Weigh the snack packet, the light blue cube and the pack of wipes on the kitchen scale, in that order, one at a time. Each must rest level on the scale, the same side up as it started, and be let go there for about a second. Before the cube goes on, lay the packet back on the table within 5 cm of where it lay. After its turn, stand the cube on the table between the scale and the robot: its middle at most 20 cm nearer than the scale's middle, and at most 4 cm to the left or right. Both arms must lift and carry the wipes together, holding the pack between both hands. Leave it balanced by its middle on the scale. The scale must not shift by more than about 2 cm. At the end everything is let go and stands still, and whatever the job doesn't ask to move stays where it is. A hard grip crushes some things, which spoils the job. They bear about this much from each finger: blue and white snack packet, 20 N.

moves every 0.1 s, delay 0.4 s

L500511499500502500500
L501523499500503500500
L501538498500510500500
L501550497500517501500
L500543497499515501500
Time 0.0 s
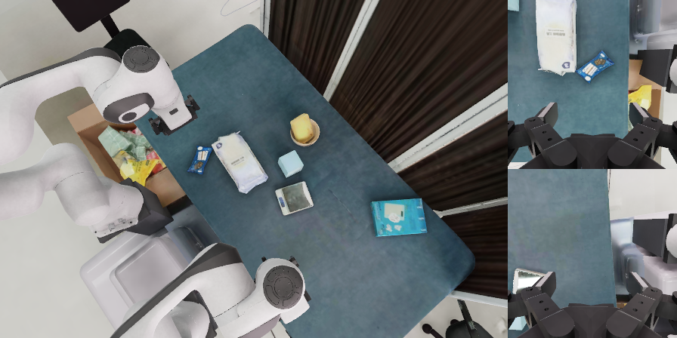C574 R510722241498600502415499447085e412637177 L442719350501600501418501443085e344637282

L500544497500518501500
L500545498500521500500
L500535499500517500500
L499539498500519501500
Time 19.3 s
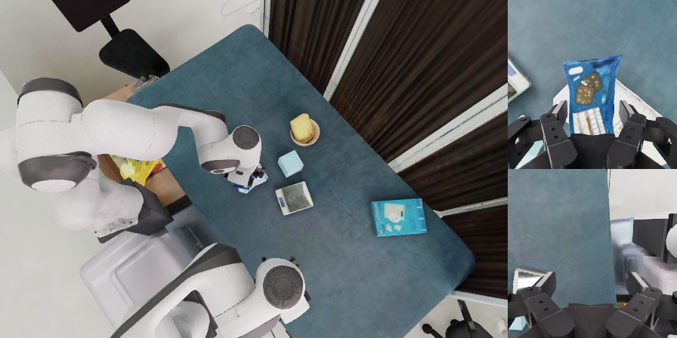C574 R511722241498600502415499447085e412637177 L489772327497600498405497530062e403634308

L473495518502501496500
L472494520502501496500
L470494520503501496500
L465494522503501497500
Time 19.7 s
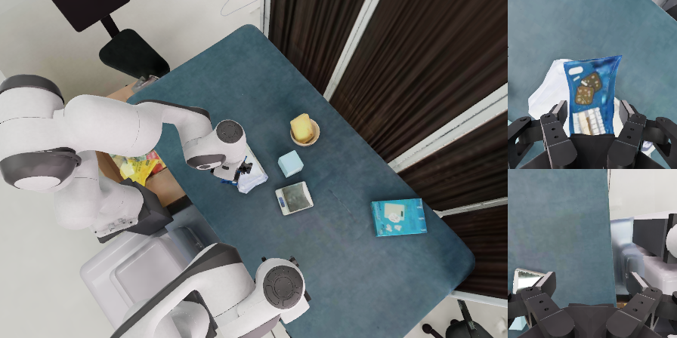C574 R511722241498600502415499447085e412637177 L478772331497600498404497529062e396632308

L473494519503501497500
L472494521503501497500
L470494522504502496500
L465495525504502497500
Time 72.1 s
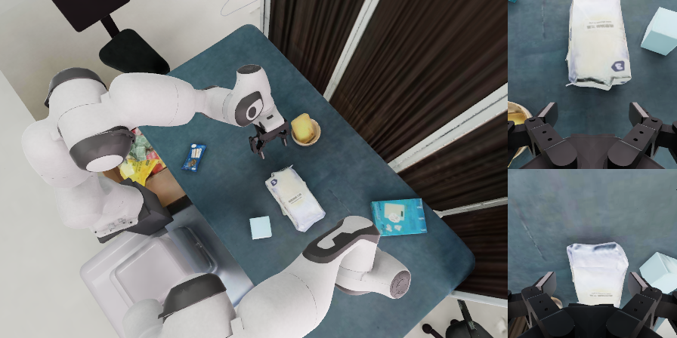C574 R561762274474587543415500448085e482641219 L517761344526587457415500448085e416642319

L502501500
L502501501
L502501501
L501501501
L501501501
L501501501
L501501501
L501501501
L501501501
L501501501
L502501501
L502501501
L502501501
L502501501
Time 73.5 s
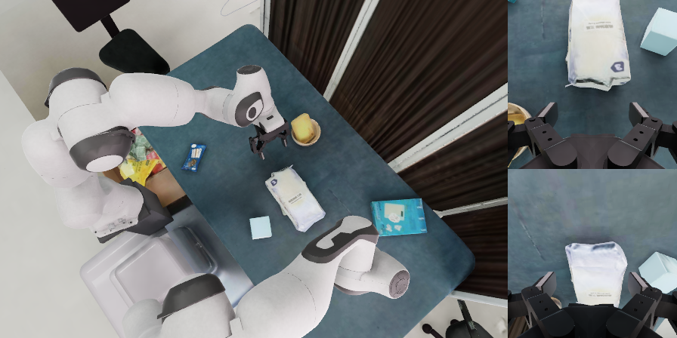C574 R561762274474587543415500448085e481641219 L517761344525587457414500448085e416642319

L502500501
L502500501
L502500501
hold
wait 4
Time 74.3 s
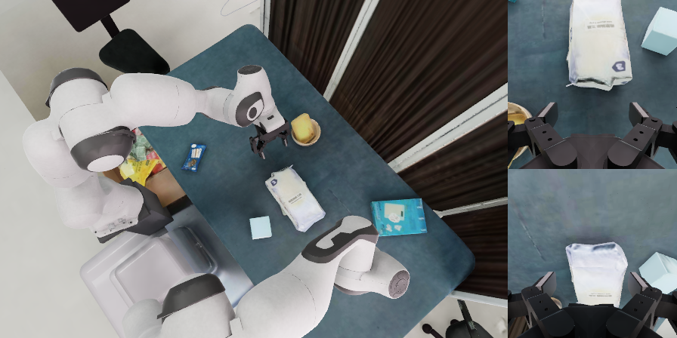C574 R561762274474587542415500448085e481641219 L517762344526587457415500448085e416642319

done
